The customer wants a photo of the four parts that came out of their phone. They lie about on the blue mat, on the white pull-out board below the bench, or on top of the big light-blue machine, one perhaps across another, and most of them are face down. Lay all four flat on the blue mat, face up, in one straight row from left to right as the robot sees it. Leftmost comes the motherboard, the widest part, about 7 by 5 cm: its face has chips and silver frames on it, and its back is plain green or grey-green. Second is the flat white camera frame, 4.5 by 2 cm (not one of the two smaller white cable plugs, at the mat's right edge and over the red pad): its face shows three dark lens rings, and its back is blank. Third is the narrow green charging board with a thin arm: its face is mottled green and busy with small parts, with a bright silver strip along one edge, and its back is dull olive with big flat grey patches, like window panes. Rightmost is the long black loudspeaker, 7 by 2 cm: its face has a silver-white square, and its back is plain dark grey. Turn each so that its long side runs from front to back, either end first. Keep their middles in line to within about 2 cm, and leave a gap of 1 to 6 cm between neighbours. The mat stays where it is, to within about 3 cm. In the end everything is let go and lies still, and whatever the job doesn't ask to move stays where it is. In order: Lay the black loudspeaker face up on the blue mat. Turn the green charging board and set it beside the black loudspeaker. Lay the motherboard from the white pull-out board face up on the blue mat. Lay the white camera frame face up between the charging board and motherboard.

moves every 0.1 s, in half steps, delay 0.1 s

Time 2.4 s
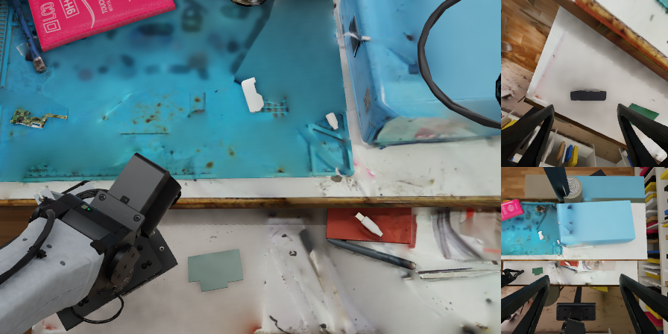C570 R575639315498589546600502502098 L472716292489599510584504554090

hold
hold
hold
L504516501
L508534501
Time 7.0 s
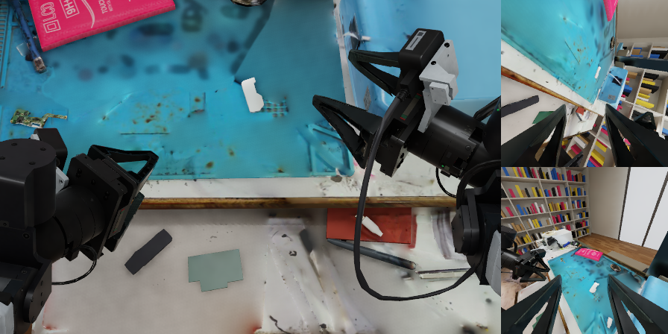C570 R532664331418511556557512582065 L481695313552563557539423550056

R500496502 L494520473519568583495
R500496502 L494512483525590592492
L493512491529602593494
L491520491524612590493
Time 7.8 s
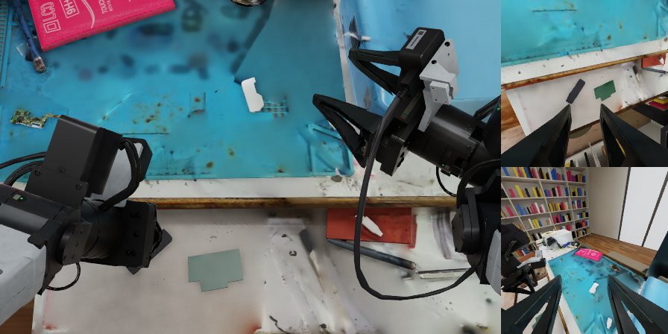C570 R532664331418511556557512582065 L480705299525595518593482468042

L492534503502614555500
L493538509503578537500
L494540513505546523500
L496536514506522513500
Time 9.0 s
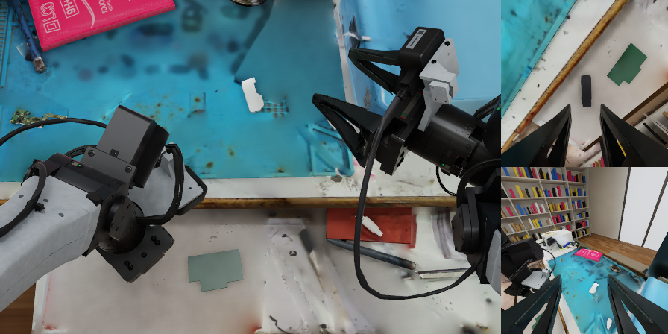C570 R531664331418511556557511582064 L479714300511599511568501427042

L495516493497502506500
L497512494497500506500
L498508498
L498504500
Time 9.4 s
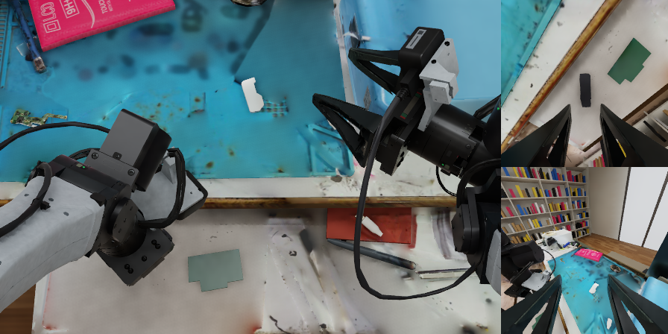C570 R531664331418511556557511582064 L479716299509599509567501426042

hold
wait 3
L500518498
L500536498500496500500
L497542492
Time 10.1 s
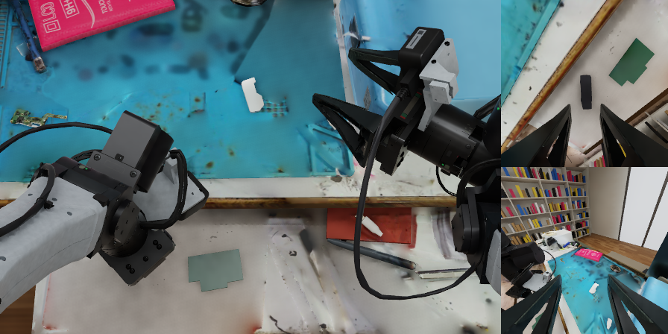C570 R531664331418511556557511582064 L479719300509599511568502426042

L495536489496494501500
L499518494
L500508498
hold
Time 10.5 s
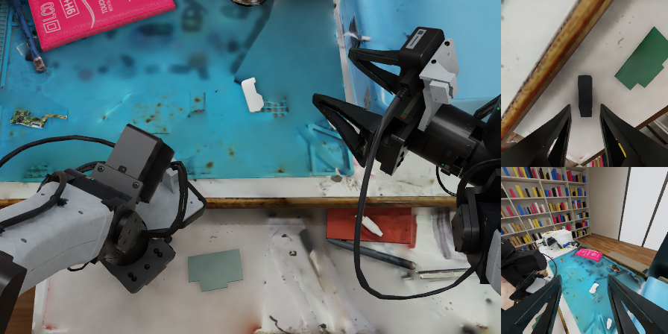C570 R531664331418511556557511582064 L479723298508599509569501428042

hold
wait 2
L500510498
L500522498
L497522492496500501500
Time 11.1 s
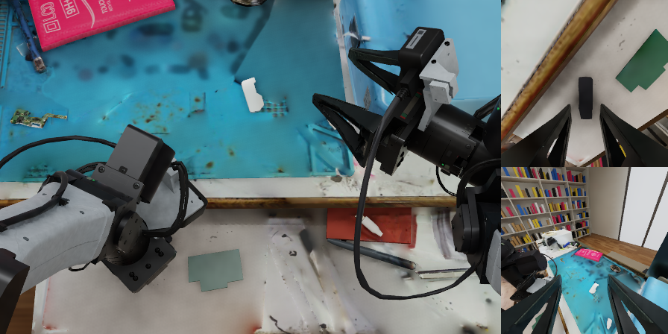C570 R531664331418511556557511582064 L479725299509599510570501428042

L494516487494500503500
L494512487494500503500
L492514485494500503500
L492514485494500503468
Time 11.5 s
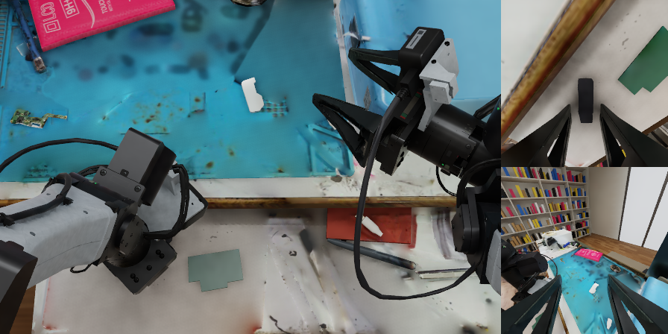C570 R531664331418511556557511582064 L479725299508599510570502428042

L490514482494500503468
L490516482491500505484
L489516480492500503491
L489516480492500503491
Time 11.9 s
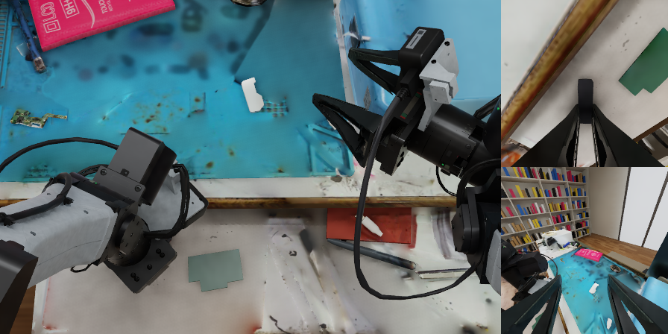C570 R531664331418511556557511582064 L479725299508599511570502428020

L489516478491500505491
L499488494498502502490
L505458511505500497490
L506432513506500497490
L511408524511500495490
L520398541516492486490
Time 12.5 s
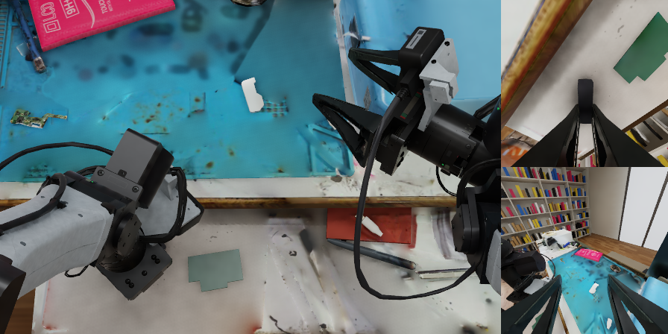C570 R531664331418511556557511582064 L478720296506600507570500428020

L522402544517486480490
L526408544518456456490
L530408545520430432490
L534410543517416411490
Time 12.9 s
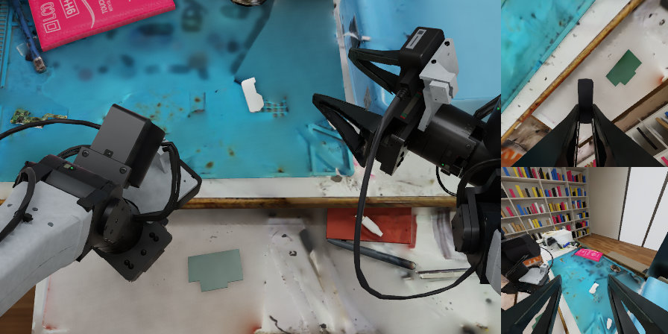C570 R531664331418511556557511582064 L480707304519596521581497441020

L533422525506416400490
L536430517495426390490
L540428516490434383490
R484512496504490503500 L544424514483452376490
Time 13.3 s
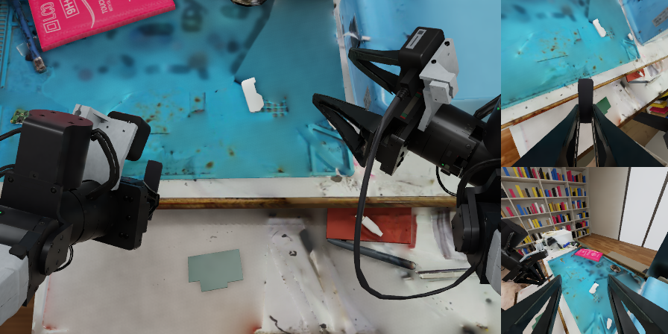C570 R531664331418511556557511582064 L483696312550573547587457476020

R469524492505478505500 L547422509478468372490
R440554483505450509529 L548426505469492378490
R417574474501426510529 L549438497459514387490
R412570467495420507520 L553444495449540400490
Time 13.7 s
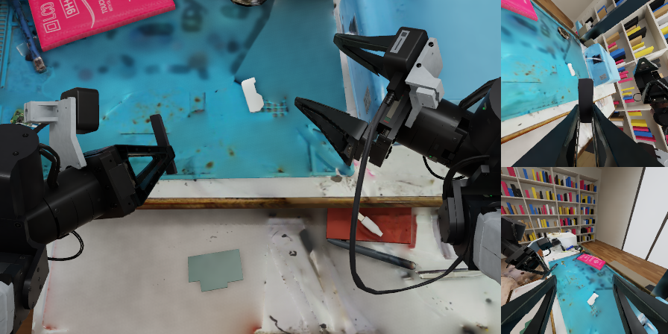C570 R523666333409502540540499592092 L489683320576531557548414483020

R418550464493424505507 L559440496446558410490
R440526467494444503500 L563442499447568434490
R458522472490462501500 L564440505452570457490
R479518479488478500500 L557452498465556477490
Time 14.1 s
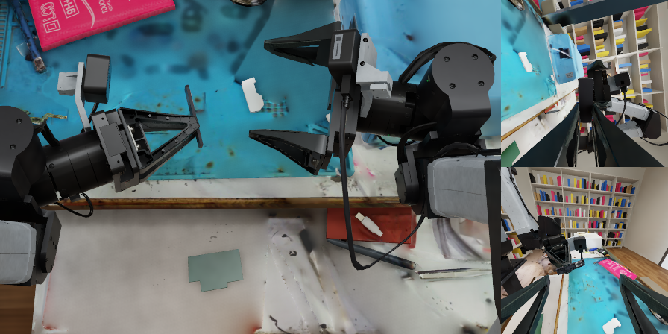C570 R511671330401499510510498599098 L496675324595504532507400493020

R490516486490488499500 L552464491479542489490
R499518492488494498500 L530478488488526496490
R499518492490496499500 L515484496496514497490
R501514494494496499500 L504488501500508500490
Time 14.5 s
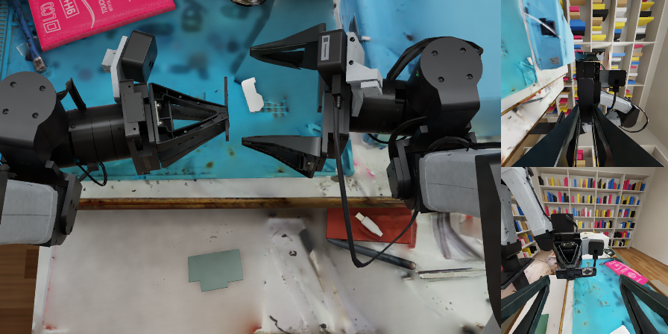C570 R510671329400500507507499600098 L502671323599502516501400503020

R501514494494496499500 L504488503502506500490
R501514494494496499500 L503486505504506499490
R501512496494498499500 L501484504508504499490
R500508498 L502488502506504499490
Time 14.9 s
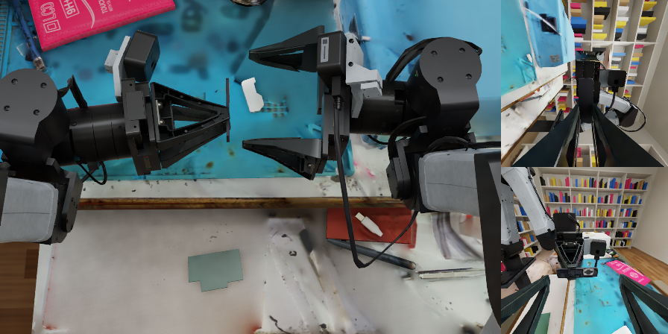C570 R510672329400500505505500600098 L503671323599501515501400503020

R500506498 L500496500
R500506500
R500504500
hold
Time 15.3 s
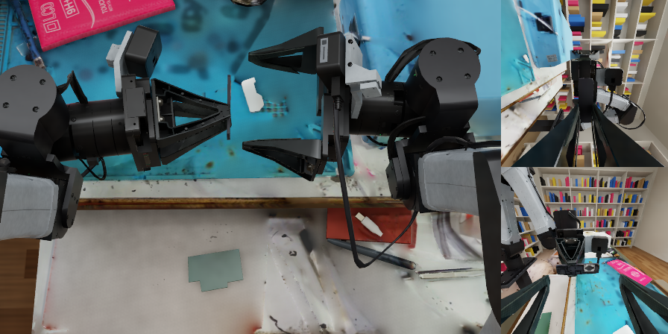C570 R510673329400500505505502600098 L503670323599501513501400502020

hold
hold
R492498497500498500500
R485496494498496500500
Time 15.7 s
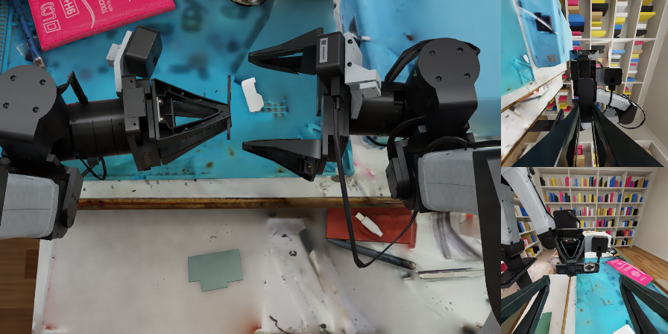C570 R510673328400500504504502600098 L503670323599501513501400501020

R475494492498492500500
R471490492500492502500
R472484496504494503500
R476486501500494500500
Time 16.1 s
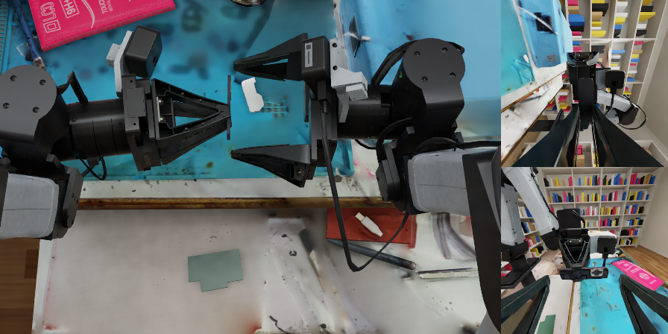C570 R506673326400500499499503600098 L503670323599501513501400501020

R483488504
R487486504
R493482507508500503500
R495482507508502503500
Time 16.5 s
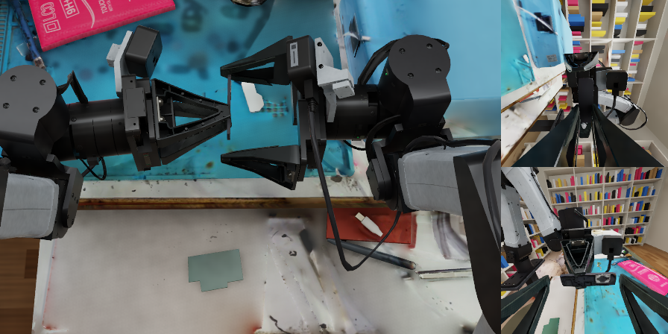C570 R503673325400501497497506600098 L503670323599501513501400501020

R497486510506502501500
R497490508
R497488508
R497484508510502501500
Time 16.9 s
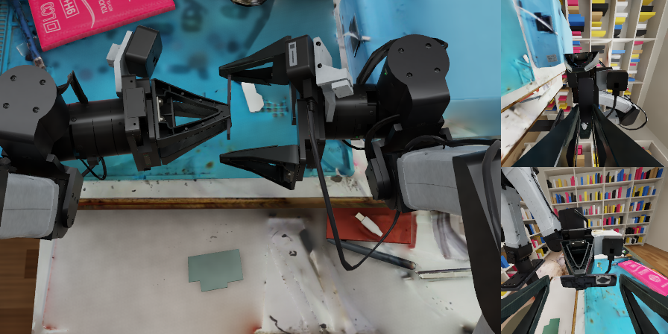C570 R503673325400501496496508600098 L503670323599501513501400501020

R499486508508502501500
R499488506506502501500
R499490504
R500492502
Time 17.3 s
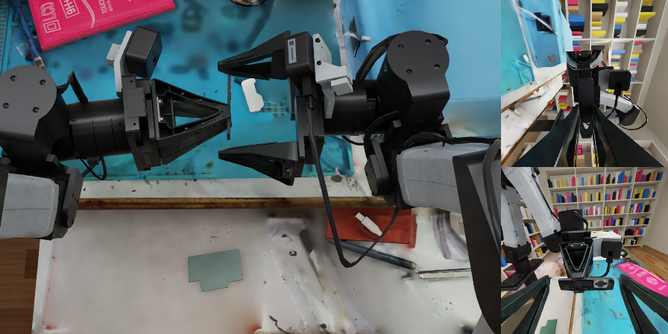C570 R503672326400500497497505600098 L503670323599501513501400501020

R500494500
R500494500
R500494500
hold
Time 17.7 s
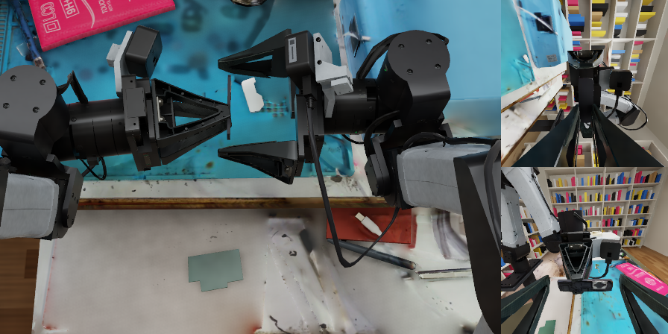C570 R503671326400500497497504600098 L503670323599501513501400501020

hold
hold
hold
R500502500504500501491
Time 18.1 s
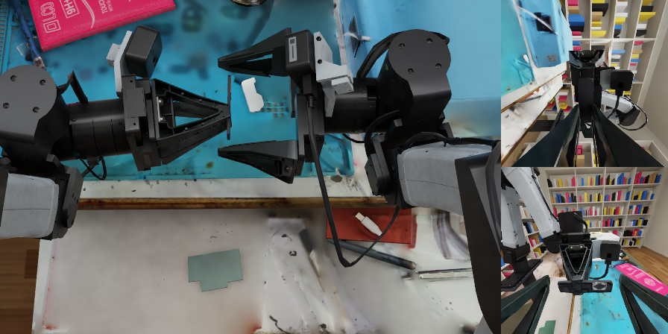C570 R503671326400500497497504600098 L503670323599501513501400501020

R500502500510500501491
R500502500510500501464
R500504500504500501468
R500506500500500500484
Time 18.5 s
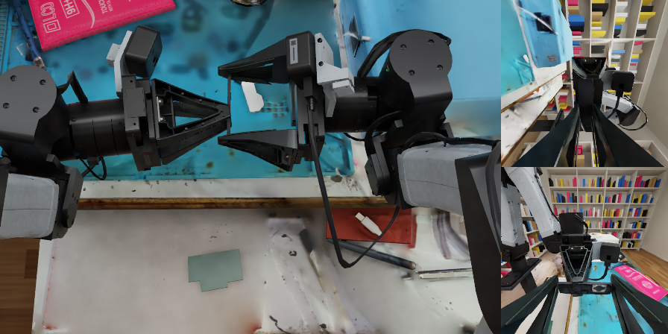C570 R503670326400500498498500600066 L503670323599501513501400501020

R500506498500500500492
R500506498500500500492
R500508498500500500492
R500508498 L500500500498500500522
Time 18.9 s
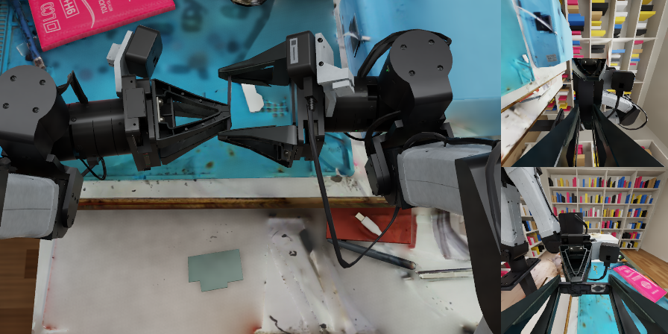C570 R503670326400500498498499600066 L503670323599501513501400501020

R500508498 L500500500498500502522
R512518504494506497490 L484504502498494502514
R523524507492512497490 L467502503502488500500
R519542521484530488490 L438504511494470501500
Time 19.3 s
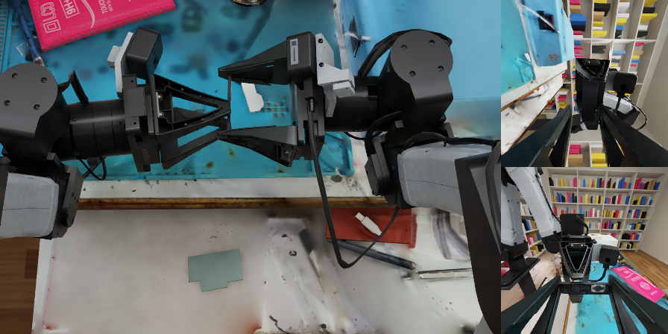C570 R503671326400500498498499600066 L502671324599501514501400503040

R512556530475546476490 L415512514481454503500
R501552538484554457490 L398516520462434511500
R494542544494552441490 L393514527455420518500
R486536544505536424490 L392512533456420528500
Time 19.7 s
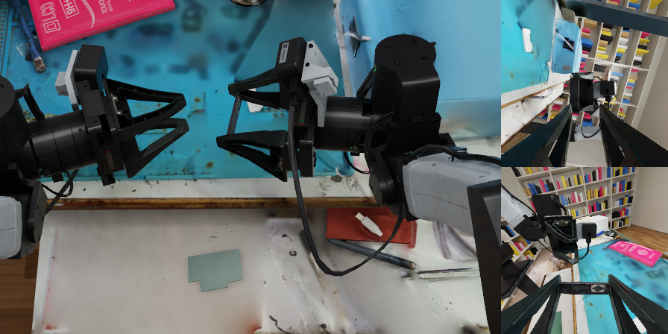C570 R504685327404525516522526594066 L487675326590514540501405532040

R486524559514524413490 L393516540457424536500
R489522561520504402490 L389520545451430550500
R492526559521490394490 L383510554449438559500
R494542560518470387490 L375510557446448571500
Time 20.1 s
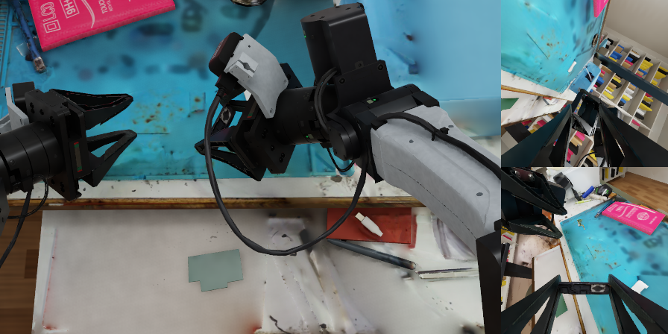C570 R500689330429569514535517592066 L473681329566553553500429570040

R499562552513458383490 L369520556438458578500
R503562551513448395490 L361542553429472585500
R507554548511446407490 L354554548423482588500
R513548540510454431490 L363562543429496585500
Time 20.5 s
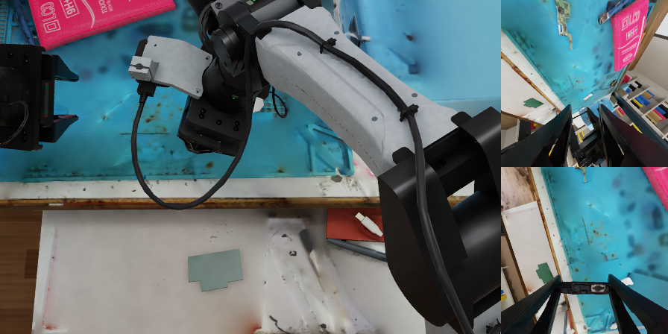C570 R497698334479598498515505599066 L456685337532591526507471595040

R511546536509464451490 L372568536437506578500
R511546526506478471490 L412568526460508555500
R507546521504488484490 L445566520483508534500
R504542515503494492490 L471550508493506519500
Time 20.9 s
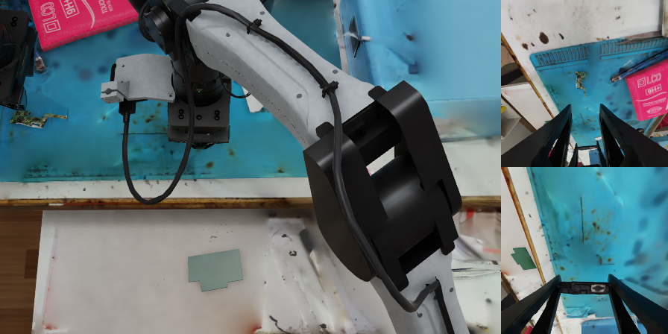C570 R497705337499600499501501600066 L443698343505600499513501599040

R501538510 L481542505496504512500
R504534503 L488538496495502507500
R507536495495500495490 L493534491493502505500
R510534489493500495490 L494528485494502503500
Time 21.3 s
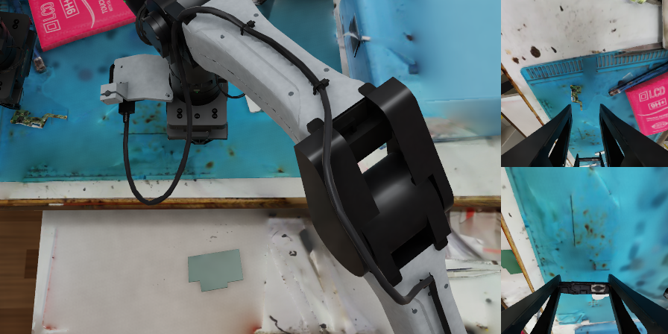C570 R496707340498600503500497600066 L441701346502600501514499599040

R510530487493500495490 L495524481492502503500
R510526487493500495490 L497522479492502503500
R510524489493500495490 L497520479492504503500
R510524489493500495490 L497520479492502503500
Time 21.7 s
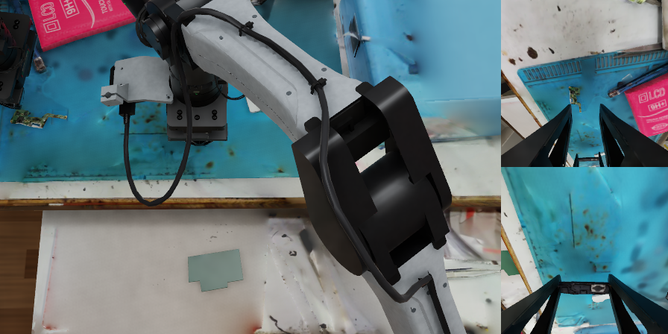C570 R496708340498600502500498600066 L441702346502600501514498599040

R510524489493500495490 L497520481492502503500
R510520489495500495490 L496514485494502503500
R507512493 L497510492
R505504497 L499504496
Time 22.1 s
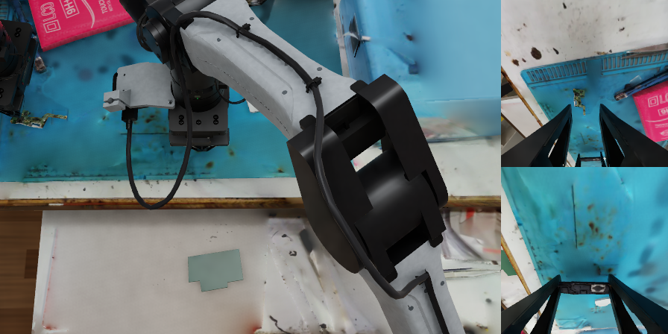C570 R497711339500600500500500600066 L441704344501600498514502599040

hold
hold
hold
R500504500 L499516492
R500506500 L496530487496498499500
